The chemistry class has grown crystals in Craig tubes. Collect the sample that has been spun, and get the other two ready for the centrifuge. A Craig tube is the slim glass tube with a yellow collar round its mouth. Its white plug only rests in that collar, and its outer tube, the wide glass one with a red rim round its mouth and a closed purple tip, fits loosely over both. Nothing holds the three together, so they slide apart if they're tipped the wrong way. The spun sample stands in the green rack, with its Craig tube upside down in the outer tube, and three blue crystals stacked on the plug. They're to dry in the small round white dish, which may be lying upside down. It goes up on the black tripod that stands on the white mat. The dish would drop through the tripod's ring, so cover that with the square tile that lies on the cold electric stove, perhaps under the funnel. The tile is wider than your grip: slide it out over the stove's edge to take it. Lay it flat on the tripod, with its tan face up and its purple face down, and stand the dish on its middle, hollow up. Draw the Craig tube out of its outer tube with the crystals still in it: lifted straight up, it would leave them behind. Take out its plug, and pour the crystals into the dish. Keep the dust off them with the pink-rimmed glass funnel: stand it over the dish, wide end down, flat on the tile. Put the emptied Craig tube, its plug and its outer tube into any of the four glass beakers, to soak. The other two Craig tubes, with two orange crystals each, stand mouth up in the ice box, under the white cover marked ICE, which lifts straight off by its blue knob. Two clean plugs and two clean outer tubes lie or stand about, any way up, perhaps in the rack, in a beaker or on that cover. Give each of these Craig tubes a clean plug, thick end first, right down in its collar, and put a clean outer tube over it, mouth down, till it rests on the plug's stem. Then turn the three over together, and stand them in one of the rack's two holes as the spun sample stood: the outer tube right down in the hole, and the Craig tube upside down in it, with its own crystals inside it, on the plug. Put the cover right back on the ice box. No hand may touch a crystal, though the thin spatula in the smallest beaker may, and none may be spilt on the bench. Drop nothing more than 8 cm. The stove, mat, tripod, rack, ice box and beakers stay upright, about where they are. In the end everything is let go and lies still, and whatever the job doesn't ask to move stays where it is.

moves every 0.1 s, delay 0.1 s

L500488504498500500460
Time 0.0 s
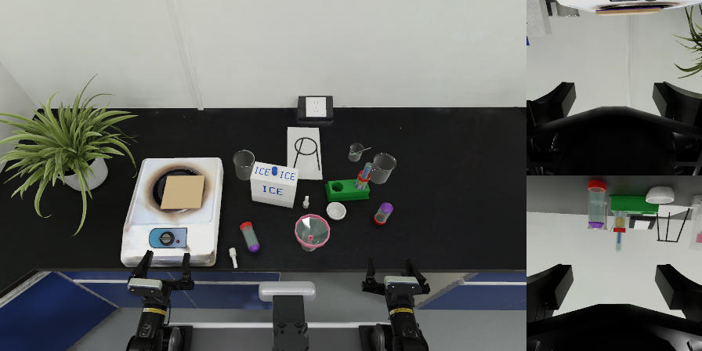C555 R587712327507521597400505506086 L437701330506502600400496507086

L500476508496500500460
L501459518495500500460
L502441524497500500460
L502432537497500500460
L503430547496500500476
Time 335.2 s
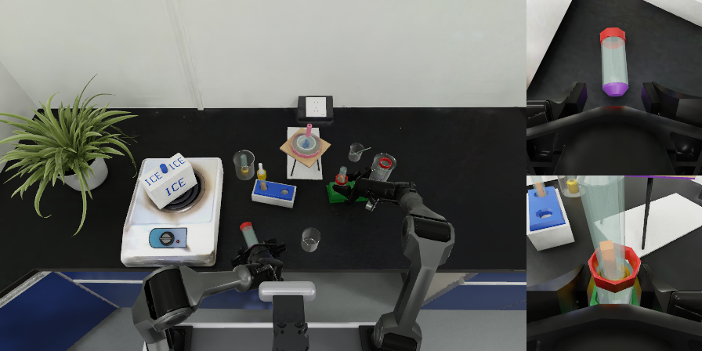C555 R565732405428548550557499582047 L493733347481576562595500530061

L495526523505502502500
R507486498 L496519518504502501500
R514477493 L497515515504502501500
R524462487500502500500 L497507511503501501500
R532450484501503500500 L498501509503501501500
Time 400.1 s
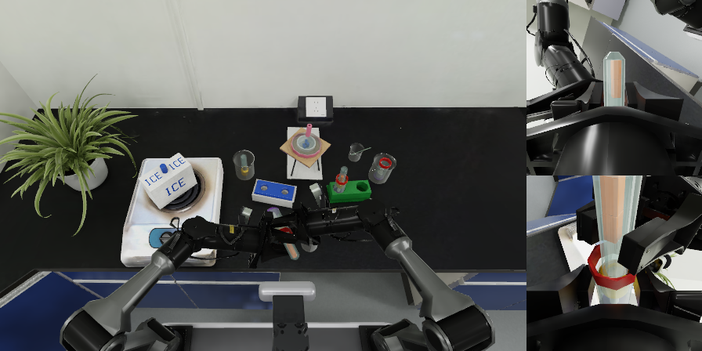C555 R509679335408538506463408514038 L519674323596527500475589463022

R497502487495494501490 L500510504498499502490
R497502487495494501490 L500510504498499502490
R497502487495494501490 L500510504498499502490
R497502487495494501490 L500510504498499502490
R497502488496494501490 L500509504
R497500489496495501490 L500507504
R498499491497496501490 L501505505
R498498491498496501490 L501504505
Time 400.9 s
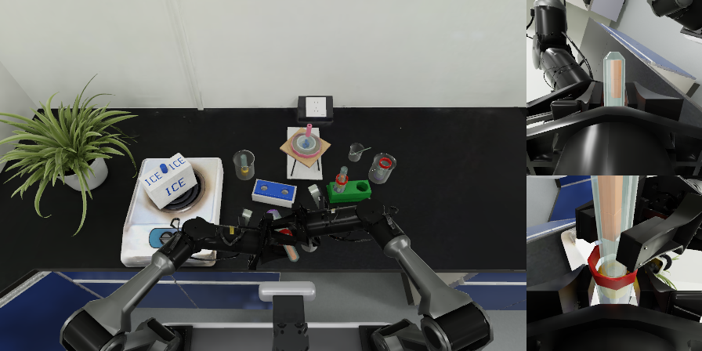C555 R509680335408539503462409516038 L519676323596528499474589462022

R498498491498496501490 L501504505
R498498491498497501490 L501504505500499501514
R497498492499497501490 L501504505500499501512
R497498492499497501490 L501504505500499501509
R499496498 L501504505
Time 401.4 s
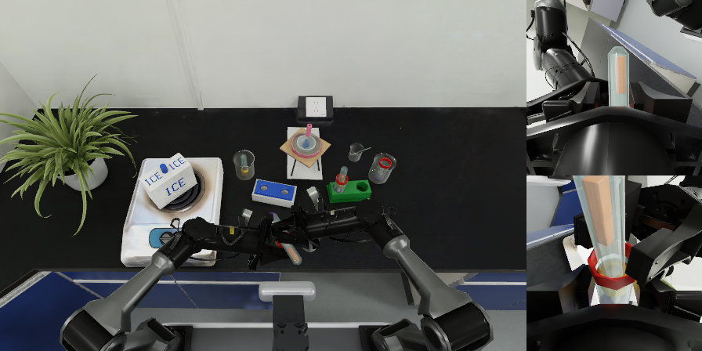C555 R508680333408539500462409517038 L519676323596528499474589463032

R499496498 L501504505
R499496498 L501504505
R499496498 L491501505
R499496498 L482498505498498501500
R499496498 L470494506498498500500
R500498498 L461492506499497500500
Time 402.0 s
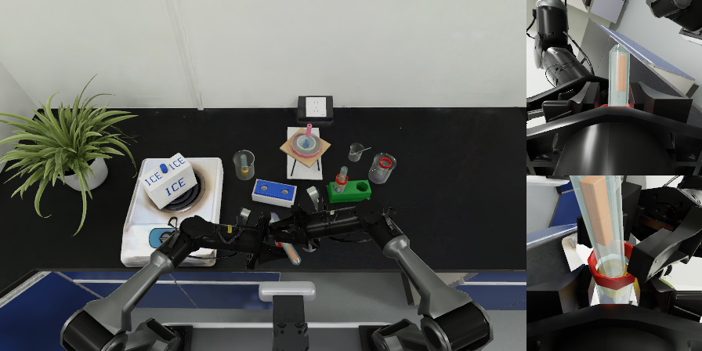C555 R508680333408538500463409517038 L516675323596528498474588461032

R509503505496504500490 L461497515506493505500
R519508513492509498490 L465505524512488511500
R529512525487516498490 L466511529516487516500
R536513537485522498490 L465511530518488519500
R540514540484524498490 L461511533519490521500
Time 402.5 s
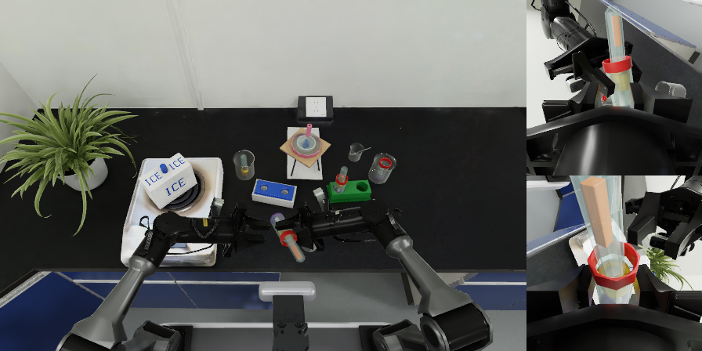C555 R515684337408539505465413534038 L500674333591538517467590472032

R541514540483524499490 L457511536519490523500
R542515539482524499490 L454510537519491524517
R543517539482524500490 L452510538518491526517
R544518540481523501490 L449510540517492527509
R545518540481523502490 L447511542515492528500
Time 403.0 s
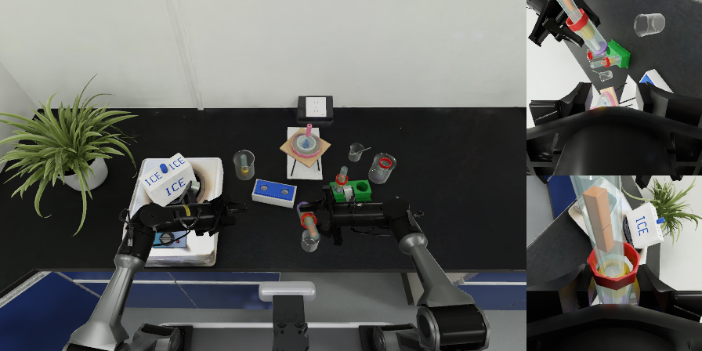C555 R529688350412542522479423561038 L485676346576554536445583490048

R546517539481523503490 L443511544514492530500
R547515538482522504490 L441510543513492530500
R548513539483522505490 L439508543513491531500
R549511540483522506490 L436505544513491532500
R549511540483521506490 L435503545513491533500
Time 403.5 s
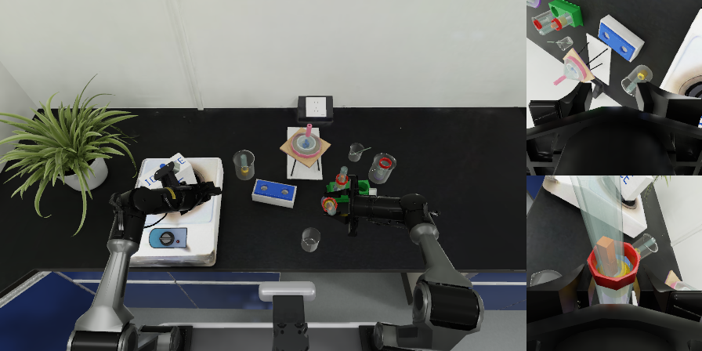C555 R546696364418544536505443582038 L464679362549570552419559497049

R550510540484521507490 L434500545513492533500
R550510540485522507490 L434499545512492533500
R550509540485522507490 L434498545512492532500
R549509544486523508490 L435498545511492531500
R549508546487523509490 L436498545511493530500
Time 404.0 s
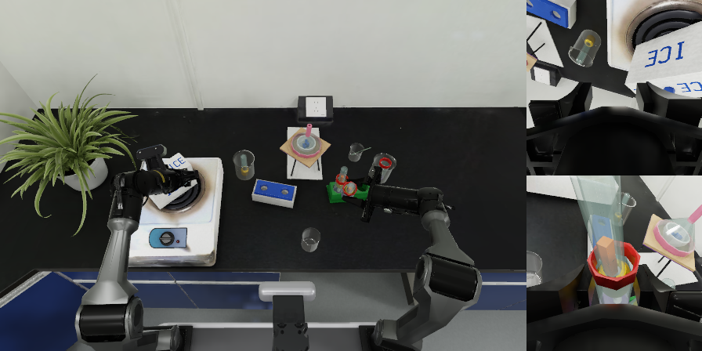C555 R564702380425546547535467588038 L442682378518577561403526496049

R543507545489522509490 L447497538510495525500
R537504544491520509490 L457496531509496521500
R530504542492520510490 L471493520507497515500
R527504542492520512490 L481491512506498510500
R522505532494516510490 L486487507507498508500
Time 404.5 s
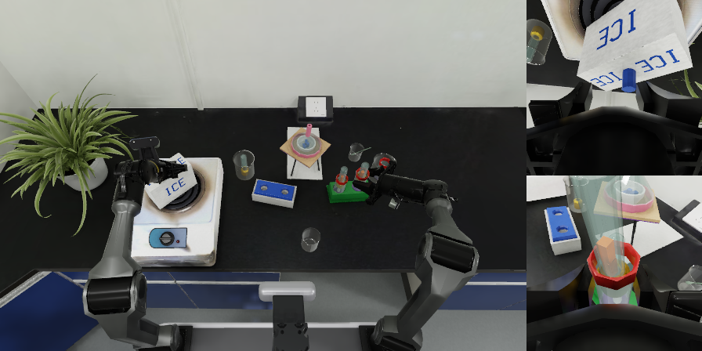C555 R578711398433545559563493577038 L429688389500579561400506492049

R516505522496512507490 L487484505507498508500
R511497511500507503490 L487483505508498508500
R509490506502504500490 L487483505508498508500
R507485503504502499490 L487483505508499508500
R506483502504501498490 L487483505508499508500
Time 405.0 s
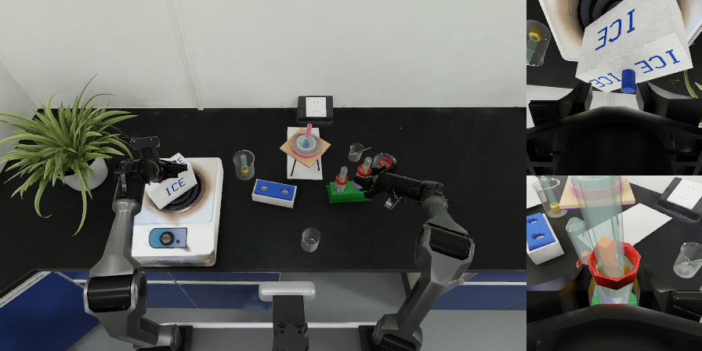C555 R581717403435544562570503571038 L428689389500579561400506492049

R506483502504501498490 L487483505508498508500
R506484501504501498490 L487483505508498508500
R506484501504501498490 L487483505508498508500
R506484501504501498490 L487483505508499508500
R506484501504501498490 L487483505508499508500
R506484501504501498490 L487483505508498508500
R506485501504501498490 L488483505508498507500
R505487501503501498490 L488483505508498507500
R503491501 L487483505508498508500
R502494500 L487483505508498508500
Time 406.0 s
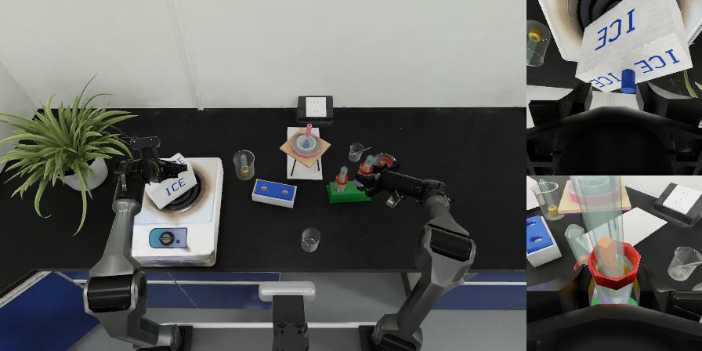C555 R582714404436543563571501571038 L428689389500579561400506492049

R502495500 L487483505508498508500
R502495500 L487483505508498508500
R502495500 L487483505508498507500
R502496500 L488483505508499507500
R501496499 L487483505508498508500
R501496499 L488483505508498507500
R502496499 L488483505508498507500
R502496499 L488483505508499508500
R501496499 L488483505508498507500
R501496499 L488483505508498507500
R501496499 L488483505508498507500
R502497499 L487483505508498507500
R502497499 L487483505508498507500
R501498500 L488483505508498507500
R501498500 L488483505508499507500
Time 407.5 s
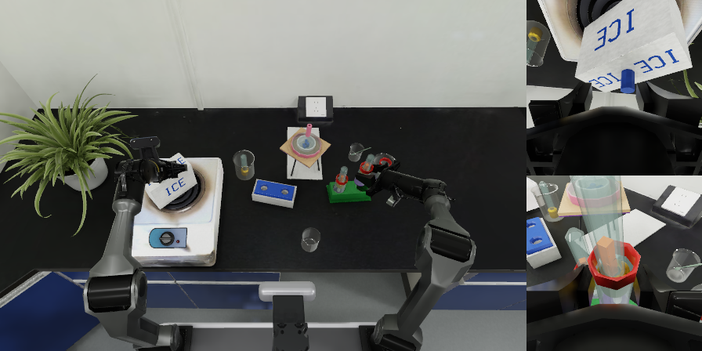C555 R582713404436543564571501571038 L428689389500579561400505492049

R501498500 L488483505508499507500
R501498499 L488483505508498507500
R501498499 L489483505508498507500
R501498500 L489483505508498507500
L488483505508498507500
L488483505508498507500
L488483505508498507500
L488483505508498507500
R508504504 L488483505508498507500
R514510508499500497490 L487483505508498507500
R515516508498500497490 L489485504507498507500
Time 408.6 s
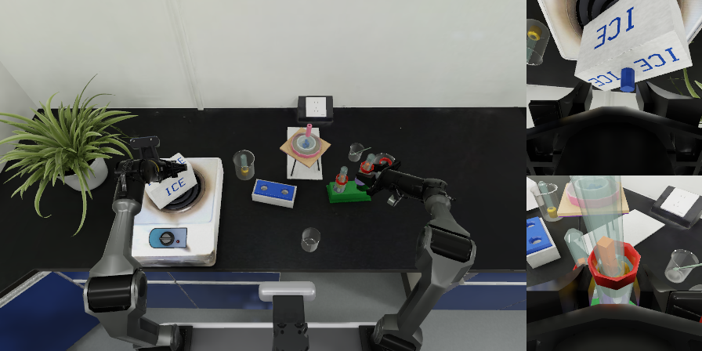C555 R583712404437543564571499570038 L428688390499578563400505492049

R512522506497500498490 L491488502505499505500
R507522503 L493490501504499504500
R504519502 L494490500504500504500
R503518501 L495490500504500504500
R502518501 L494490501504500504500
